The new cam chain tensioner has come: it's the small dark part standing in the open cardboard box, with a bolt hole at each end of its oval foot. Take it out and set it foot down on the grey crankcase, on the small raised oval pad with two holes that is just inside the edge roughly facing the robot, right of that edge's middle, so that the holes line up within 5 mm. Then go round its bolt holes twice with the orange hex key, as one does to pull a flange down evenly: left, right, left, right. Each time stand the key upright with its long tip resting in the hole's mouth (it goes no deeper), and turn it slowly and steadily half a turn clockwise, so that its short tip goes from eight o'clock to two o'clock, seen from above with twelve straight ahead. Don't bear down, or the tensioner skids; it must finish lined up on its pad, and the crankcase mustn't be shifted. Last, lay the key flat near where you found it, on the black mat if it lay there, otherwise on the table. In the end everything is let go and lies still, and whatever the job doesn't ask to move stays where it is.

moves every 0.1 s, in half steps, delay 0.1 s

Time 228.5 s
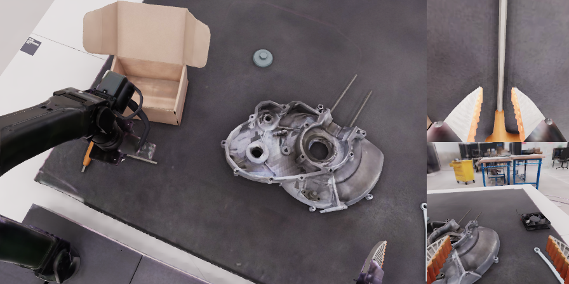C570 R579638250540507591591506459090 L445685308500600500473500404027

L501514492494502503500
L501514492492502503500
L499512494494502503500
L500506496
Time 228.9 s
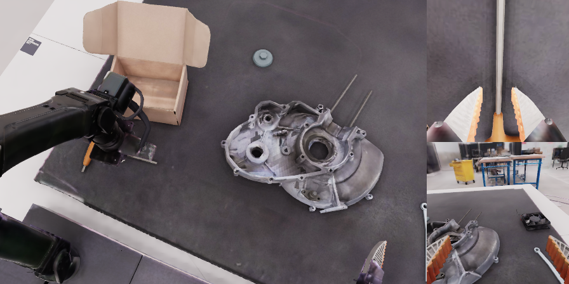C570 R579638250540507591591506459090 L445687308499600498473498404027

hold
hold
hold
L500498500500500500473
L500498502500500500473
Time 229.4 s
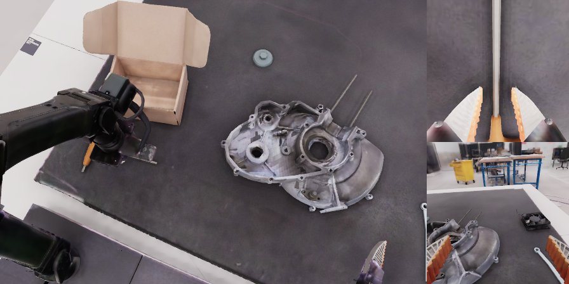C570 R579638250540507591591506459090 L445687307499600498473497404018

L500498502500500500491
L500498500
L502498500
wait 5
L500488500
L500476502
L500448502
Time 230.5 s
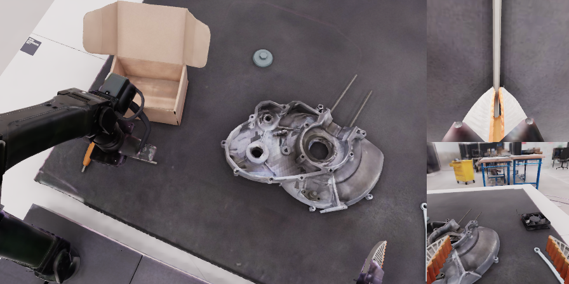C570 R579638250540507591591506459090 L445687307499600497472497404005

L500420502
L500400500
R489482513503500512500 L526416495496484496496
R478464524508498521500 L549440491485470493496
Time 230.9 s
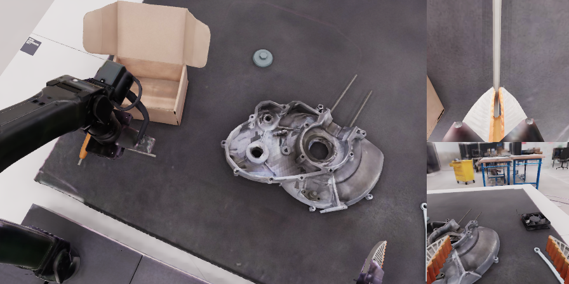C570 R579639250540508591591506459090 L446677310500600499473499404005

R470452537513500531500 L571460485477456492496
R474432539523508534500 L581470484473448491496
R478440538526514538500 L583472482471442491496
R480450536528520539500 L585468481471440491496
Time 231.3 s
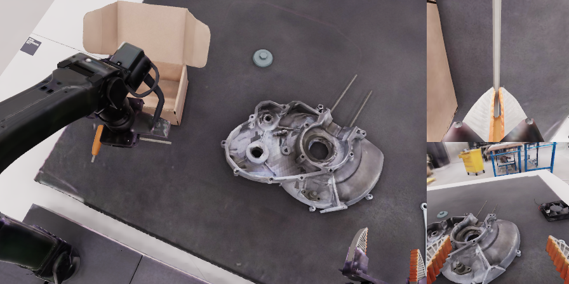C570 R571638256532517593592518466090 L457669312503600495487495401005

R494454523525522532500 L560474482475452492496
R490462521527524531500 L560472482475452492496
R486468521527524533500 L564470481475452492496
R482474522525520530500 L561472484477458492496
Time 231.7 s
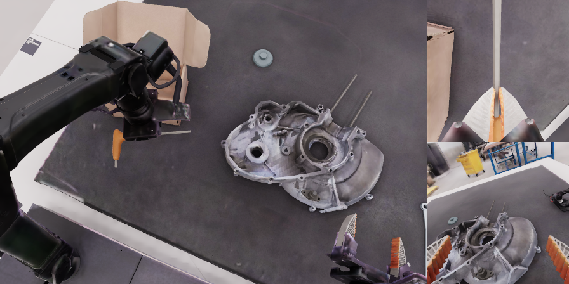C570 R566639261533519593587533463090 L467665312509599489509488401005

R482482518523520532500 L569470485479458492496
R479484514527524533500 L571468485477454490496
R479486512525520530500 L565472487479460492496
R477492508525522530500 L573472489479458490496
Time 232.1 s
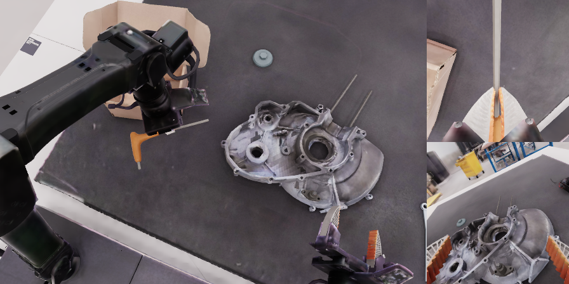C570 R559642264533520592581544461090 L478660313515598486525482405005

R480494504527524529500 L577470486477456490496
R478494502525520526500 L571474489479458490496
R480496502525520526500 L577474488479458488496
R480496500525520526500 L579474488477454488496
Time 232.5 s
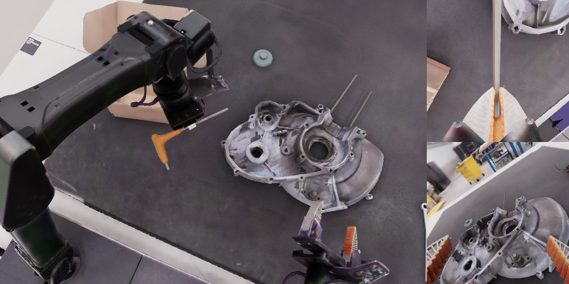C570 R553645266536519591574554460090 L489656313522596484540476412005

R480494500524518524500 L573478491479460488496
R476492502524518524500 L581480486477458486496
R473488507527518525500 L585480483475456486496
R473486509524514524500 L579482488477460486496
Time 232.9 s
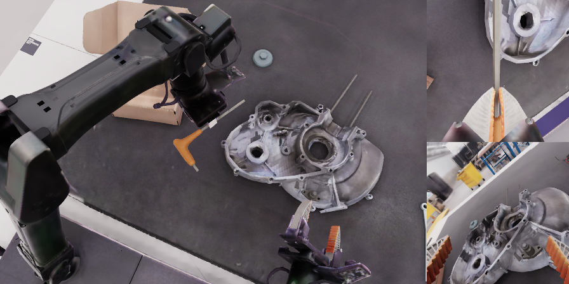C570 R548647267538517591568561460090 L498653313528594483552470420005

R467480513527514525500 L587482485477460486496
R462480518527514525500 L593482485476458484496
R461484516522512522500 L587484487478464484496
R459490516522510522500 L593484485478464482496
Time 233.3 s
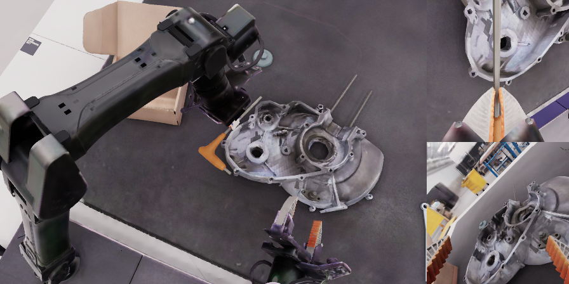C570 R540648269539513591561570464090 L511650311535592481566461435005

R463492516522510522500 L591484489478464482496
R461498516520510518500 L592484491478464480496
R475494511516510515500 L572488495484474483496
R479492508514508515500 L564488494484478483496
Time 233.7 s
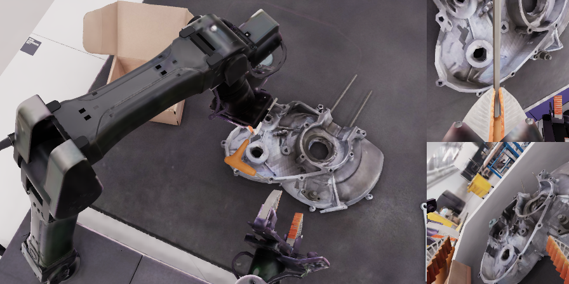C570 R534649272539510591556576467090 L520649308541589479573455448005

R482496506511508513500 L560488496486480483496
R480504506509506509500 L560488496486482483496
R482508504507506507500 L558488494488486485496
R486506503507506507500 L554488497490488485496
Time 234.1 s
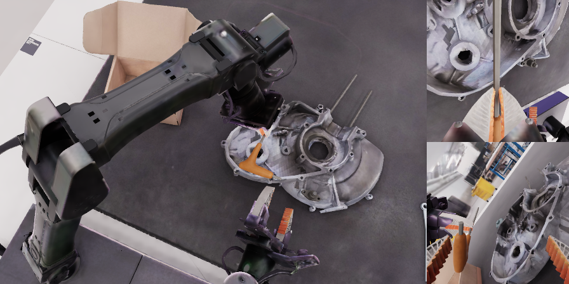C570 R530649274540508591551581471090 L526649306545587478577450459005

R486504503507504505500 L548488497490490485496
R486504503507504505500 L546488497490490485496
R488506501504504504500 L546488497492490485496
R488504501504504504500 L548488497492492485496
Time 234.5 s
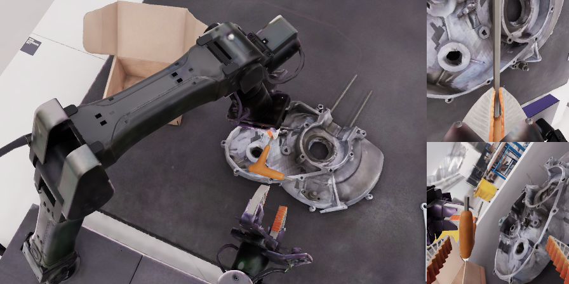C570 R527650275540506592549583473090 L529648305547586478578448465005

R492502501502504504500 L542490498494494484496
R496504498 L536490500495496486496
R498504498 L530492503497498486496
R500506496 L528492503497500486496
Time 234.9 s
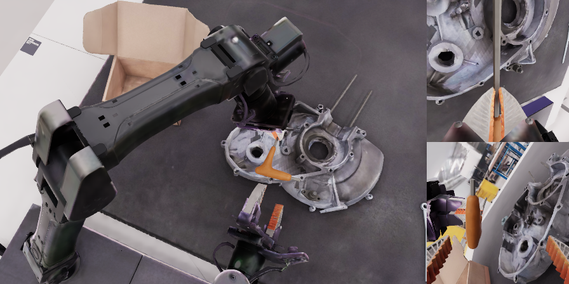C570 R526650275540506592547585475090 L531648305548585478578447468005

R500506496 L528492503497500486496
R500506496 L526492503497500488496
R500506498 L522492504499500490496
R502506500498504496500 L516492502499500492496
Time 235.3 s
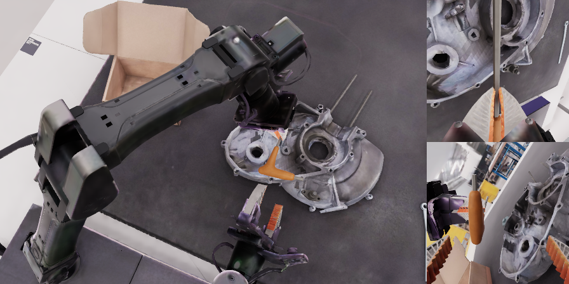C570 R526650275540505591545586475090 L533648305550583477577445468005

R502508500497502494500 L510494501
R502508498 L504496500
R500504498
hold
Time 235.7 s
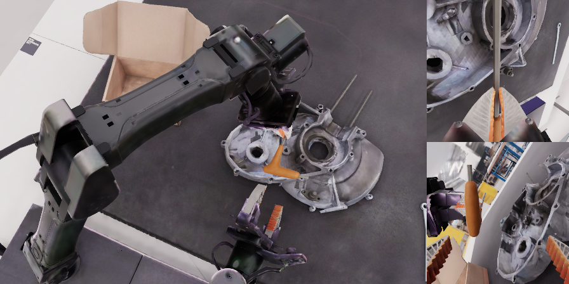C570 R526651275542506591546585474090 L535647305553582477575442469005

hold
hold
hold
R491480511502498504500
R480462520507496507500
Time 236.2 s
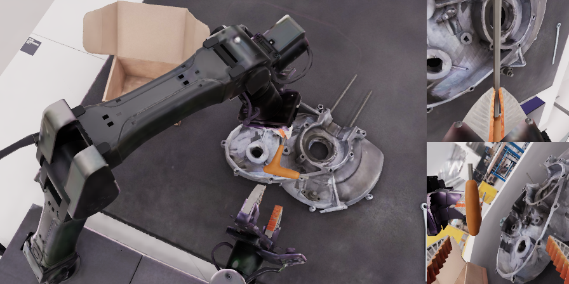C570 R526651275542505591547584473090 L535647305553581477575442469005

R486456544507496507490
R498458559505496506490
R505474548500496502494
R511488547498496498489
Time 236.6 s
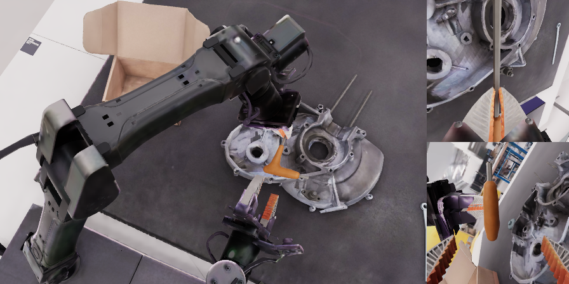C570 R525646280543503590543587476081 L535647305553581477575442469005

R509494545496492498490
R511494549498494498495
R509500545496492498500
R502506538496492496500
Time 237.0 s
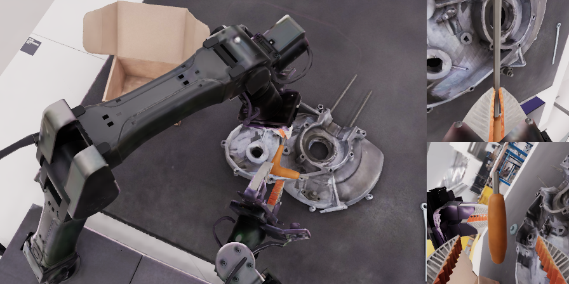C570 R528644286543503590542587477071 L535647305553581477575442469005

R499508532496492496484
R501510530496492496484
R503506530496494498491
R503502530498494500500
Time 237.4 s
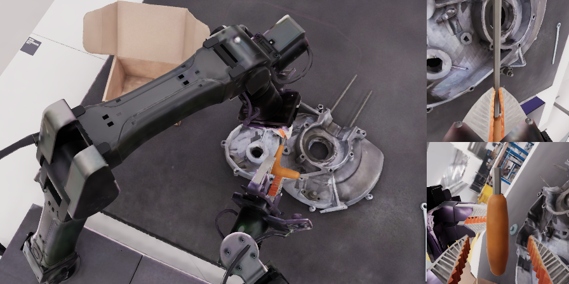C570 R528645289542504590544587476055 L535647305553581477575442469005

R503502530498494500500
R500506524496494498500
R500508520496494498500
R498508516496494498500
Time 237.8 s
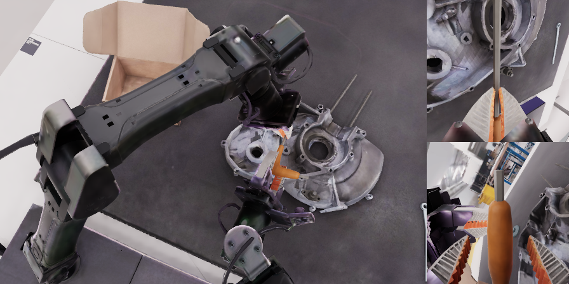C570 R529644291542503591543587477055 L535647305553581477575442469005

R497508514496496498500
R499506512
R499506512
R501506510
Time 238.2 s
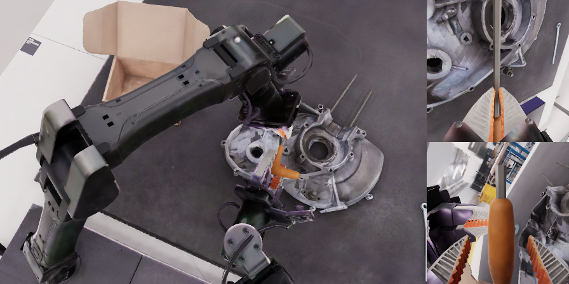C570 R529644292542503591543587477055 L535647305553581477575442469005

R499506506
R498504504
hold
hold
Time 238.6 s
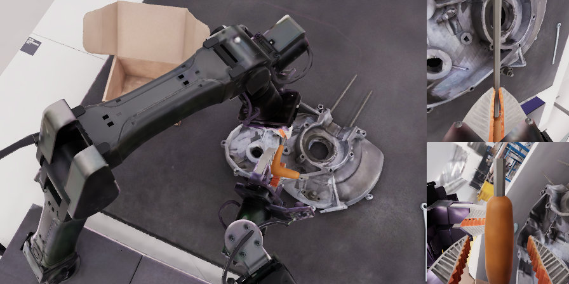C570 R529645293540505591544586476055 L535647305553582477575442469005

hold
hold
R500498500502500502460
R502498500502500500460
